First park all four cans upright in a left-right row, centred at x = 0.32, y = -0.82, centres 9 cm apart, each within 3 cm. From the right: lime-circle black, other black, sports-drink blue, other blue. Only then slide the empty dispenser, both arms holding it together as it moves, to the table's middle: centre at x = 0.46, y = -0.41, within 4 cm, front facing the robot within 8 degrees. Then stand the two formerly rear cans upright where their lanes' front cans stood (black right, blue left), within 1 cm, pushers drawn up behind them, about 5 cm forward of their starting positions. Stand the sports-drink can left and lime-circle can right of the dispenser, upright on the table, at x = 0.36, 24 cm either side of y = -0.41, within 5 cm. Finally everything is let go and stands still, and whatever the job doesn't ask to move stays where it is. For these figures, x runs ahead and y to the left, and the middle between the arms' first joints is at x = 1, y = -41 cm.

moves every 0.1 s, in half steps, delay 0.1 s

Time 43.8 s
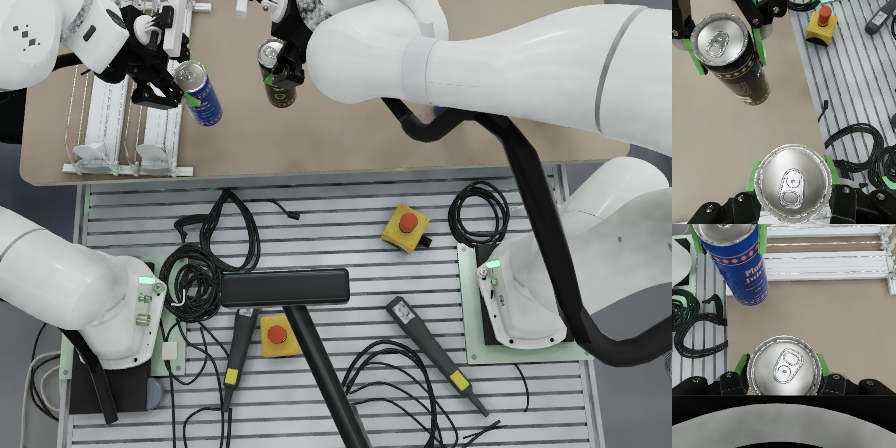C577 R483698361449586503506500600054e601609284 L457697350554584495491500400052e374621247

R562504523 L564506530499494497490e516474555
R563504525499496502490 L564504530501494498490
R561504527500494500490 L562504527500494500490
R559504526 L562504527500494500490
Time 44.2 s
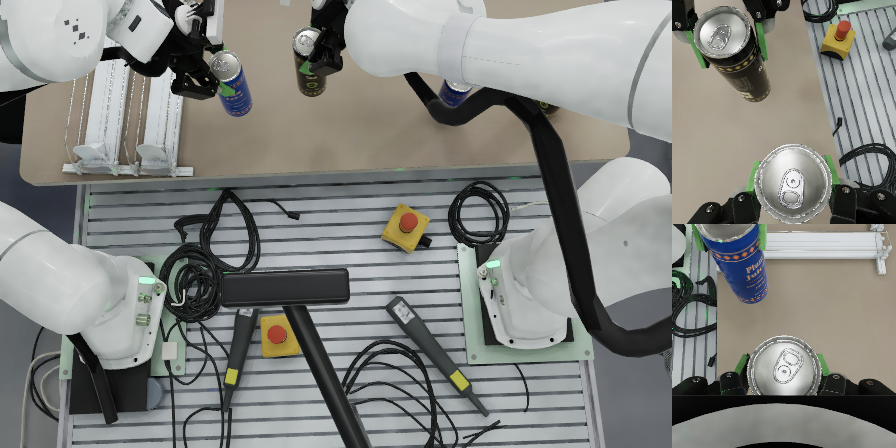C577 R497700366449586501503500600054e607609282 L470699355554584497495500400052e378616257

R561504527500496500490 L562506527501494498490
R563504525 L562506527501494498490
R563504525500496500490 L561506527501494498490
R562506527500496500490 L564506530500494500490
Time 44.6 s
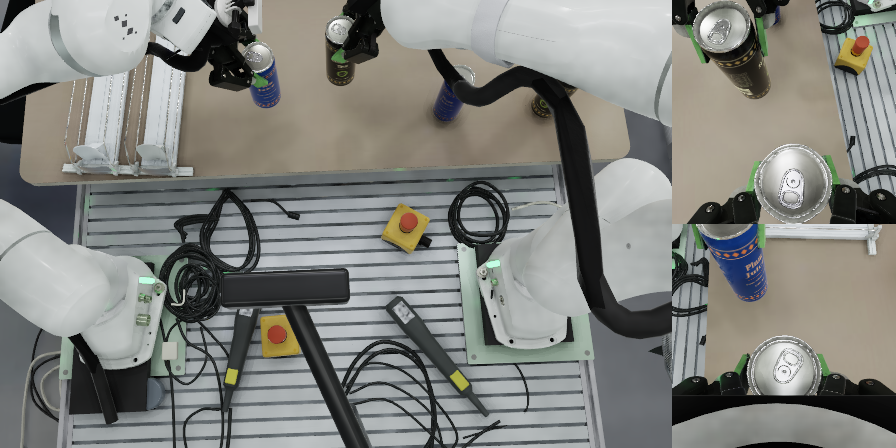C577 R510701372449586501500499600054e611610281 L482701361554584500499500400052e385613266

R561504527497496501490 L564506528498494499490
R563504525500494500490 L562506527498494499490
R563504525 L562504529501494498490
R563504525500496500490 L562506529501492498490
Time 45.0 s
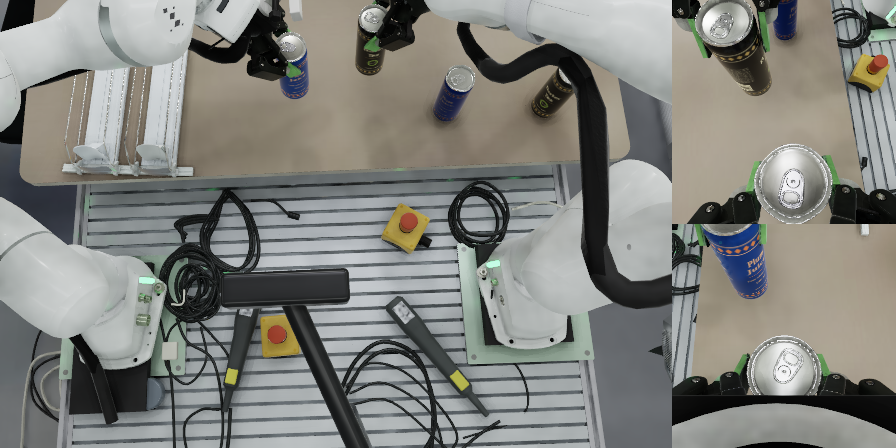C577 R523703379449586499498499600054e613610280 L494703366554584501503500400052e393611276

R562504523 L562508527501492498490
R564504524497496501490 L562506527500494500490
R563504521500494500490 L562506527500494500490
R565504520500494500490 L562506529500494500490
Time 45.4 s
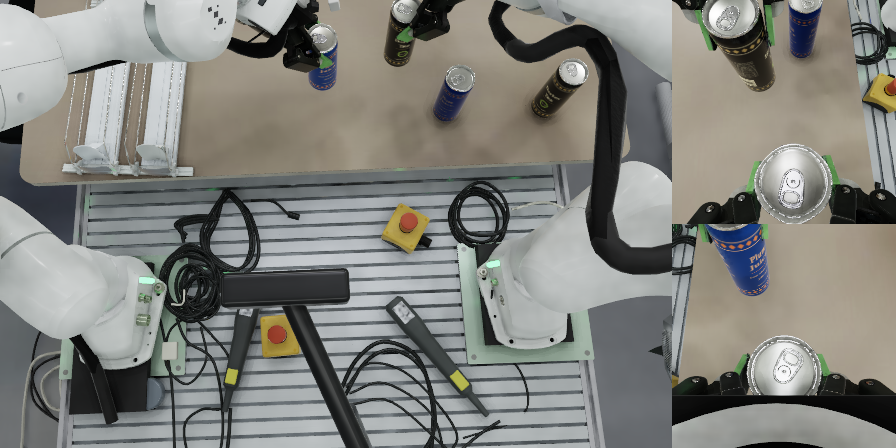C577 R536705383448586497495500600054e615611280 L507705371554584504508500400052e401611285

R566504518 L561508531501494498490
R567502514 L560506528500494500490
R566502512 L562506529500494500490
R567502510 L562506529500494500490
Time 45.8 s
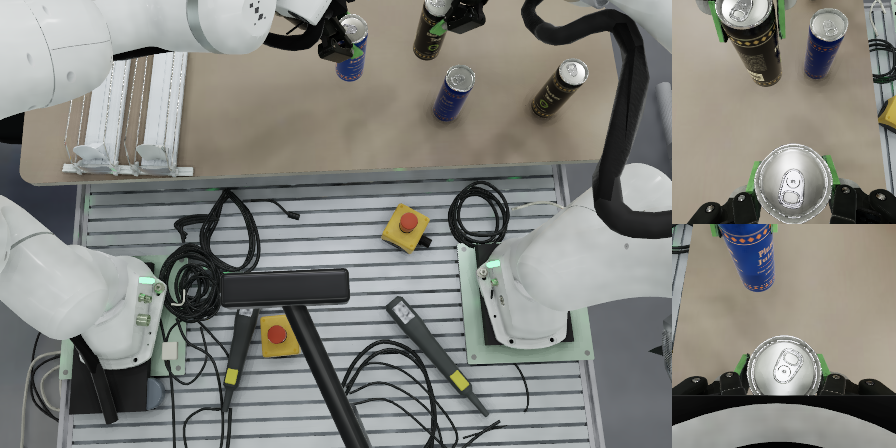C577 R551706387449586497494500600054e617611279 L519707376554584506512500401052e409613293

R567504508 L562508529501494498490
R567504508 L561506527500492500490
R567504503 L564506524500492500490
R568504501 L564506524500492500490
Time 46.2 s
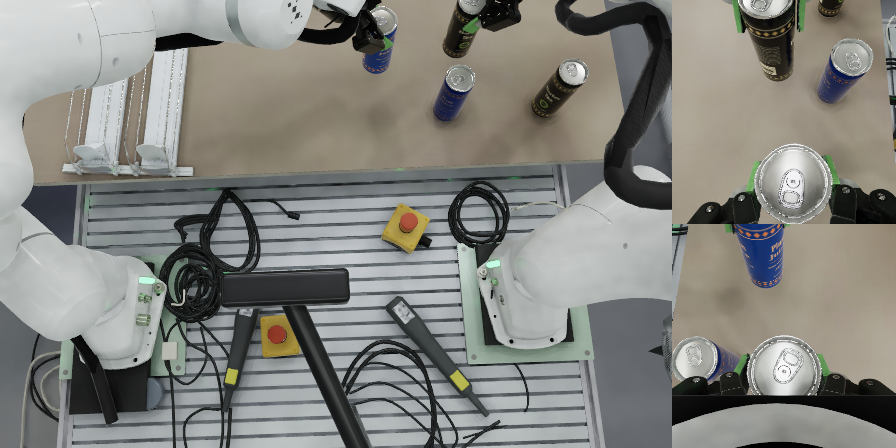C577 R565708389449586497494500600054e619612278 L532709381554584509517500401052e417617301

R568502500 L564508524500492500490
R568502500 L562508523500494500490
R566502499 L563506519
R568504500 L563506519
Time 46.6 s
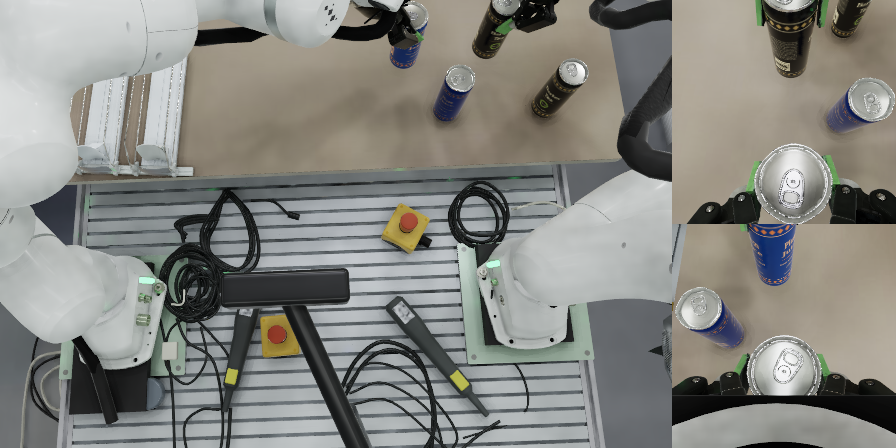C577 R579709389449586497494500600054e620612277 L545711385553584511521499402052e425622307

R568504500 L565506515
R568506500 L565506515
R568506501 L564506513
R570506502 L564506511
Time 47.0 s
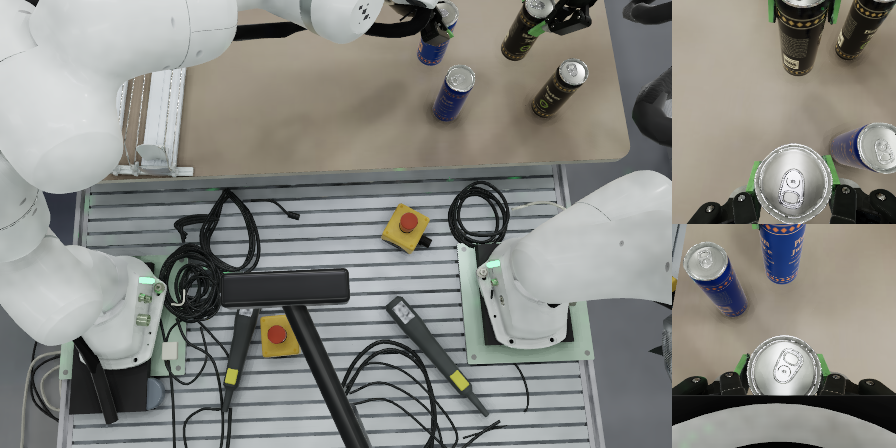C577 R594711389448586497494499600054e621612277 L558713387554584511521500402052e433628312

R570504502 L565506509
R568504500 L565506509
R568504500 L564506505
R568506500 L566506501
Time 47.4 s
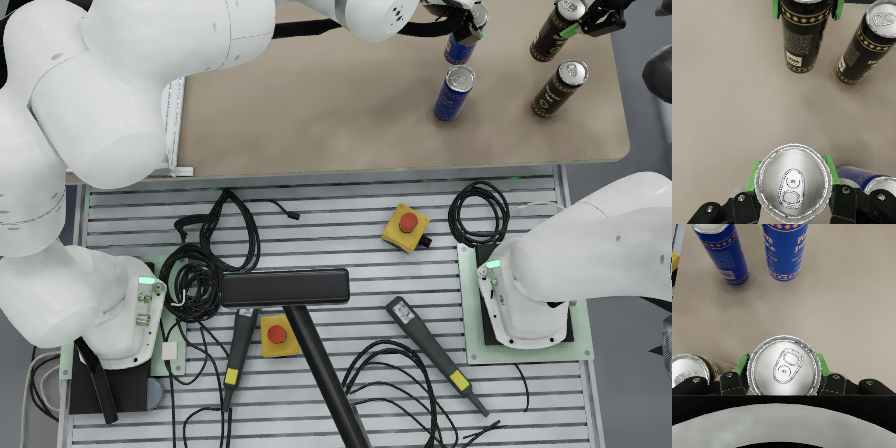C577 R608712389448586497494499600054e621612279 L572714387554584511521499402052e442636315

R567506493 L562506489
R566506484 L558508481
R557506466 L545508463
R551506455 L538508454
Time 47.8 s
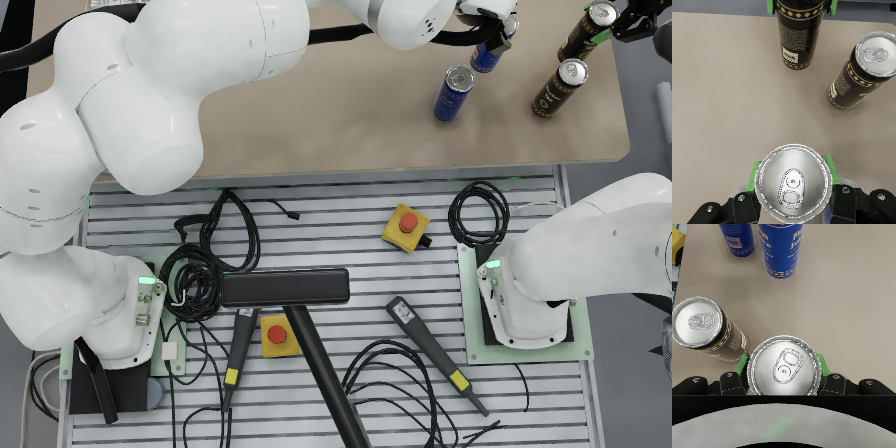C577 R622714386449586497494500600054e621612279 L584716382553584511521499402052e449642315

R534506442 L523506449
R524506436 L513506447
R509502459 L503504469
R504504465 L500506477
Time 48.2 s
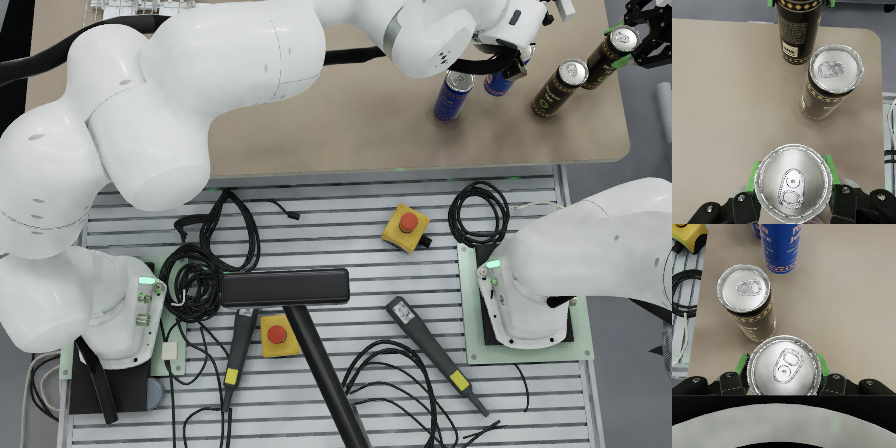C577 R628716374448585497494499600054e623614271 L588718371553584510520499402052e451642311

R504506467 L501510481
R504508461 L503512475
R503510474 L502512482
R501516485 L500516496
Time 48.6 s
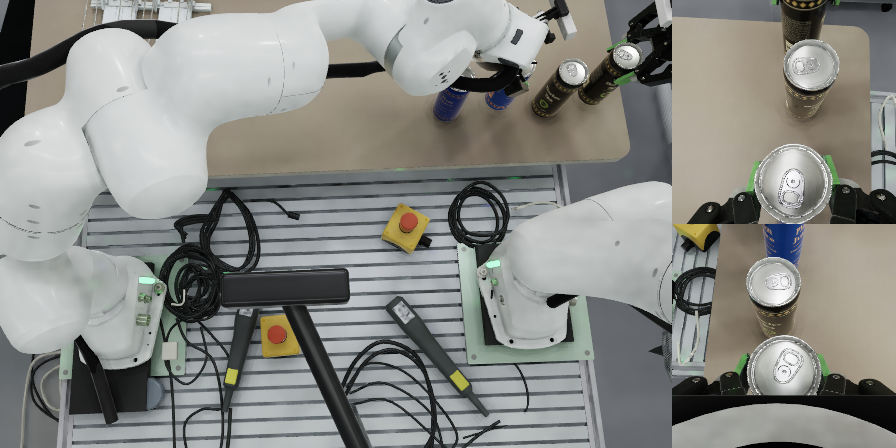C577 R629718368448585497494500600054e623616265 L588720366553584511520499402052e452641309

R499520491 L501518498
R502512494 L503510497
R503508497 L502506501
R502510501 L501508503
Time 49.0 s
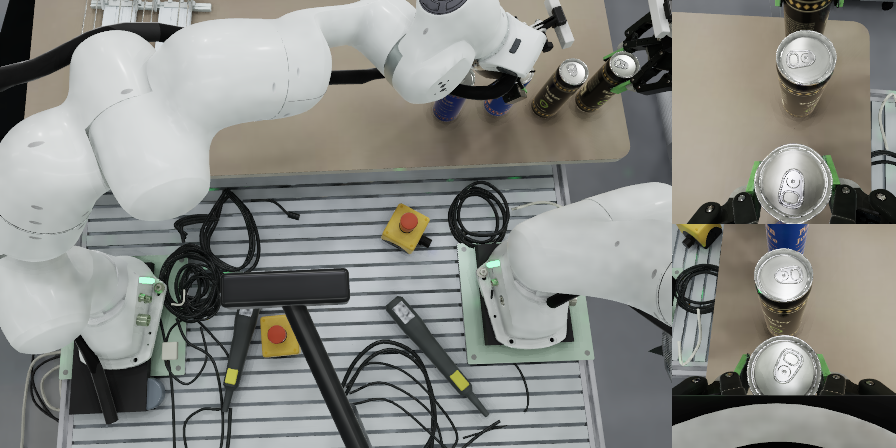C577 R629721367448586497494500600054e623616265 L589723366553584511521499402052e452642309

R500516500 L501514503
R500516500 L503514503
R500512500 L503512503
R502506501 L501504503
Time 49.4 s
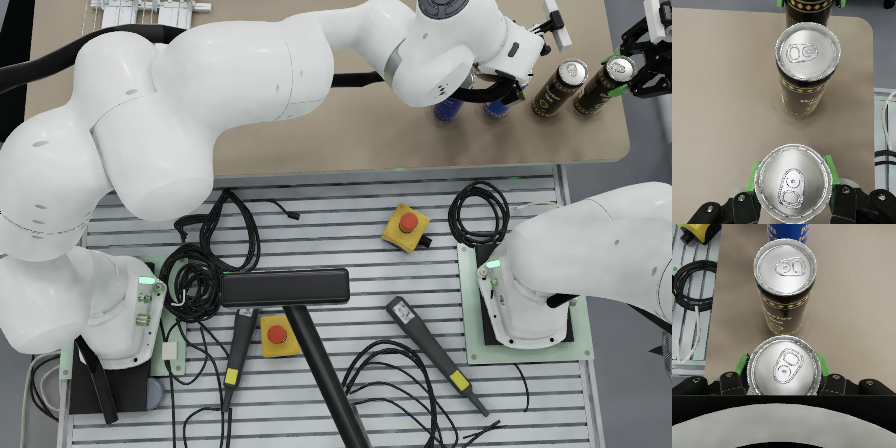C577 R629724366449586497493500600054e623615266 L589726366553584511521500402052e453643309

hold
hold
hold
hold
hold
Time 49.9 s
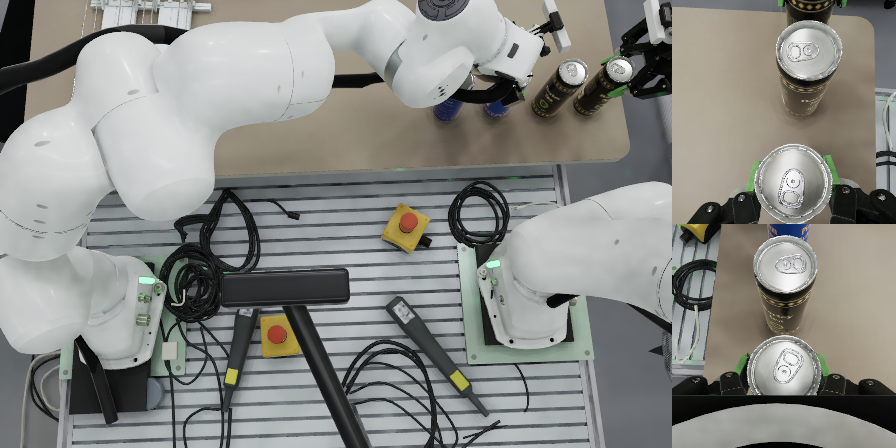C577 R629724367449586497493500600054e623615266 L589726366553584511521500402052e453643310

hold
hold
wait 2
R498500499500498500526 L500500500500500500528
R498500499500498500526 L500500500500500500528
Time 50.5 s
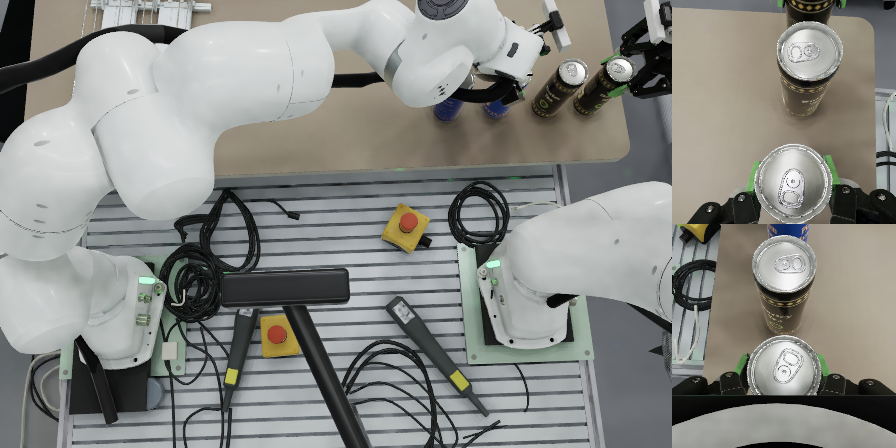C577 R629724367448586497493500600054e623615267 L589726366553584511521500402052e453643310

R500500500498500499526 L500500500500500500528
R500498500500500500520 L498502499500500500522
R500476500500500500512 L498482499500500500513
R500454500 L500456500500500500505
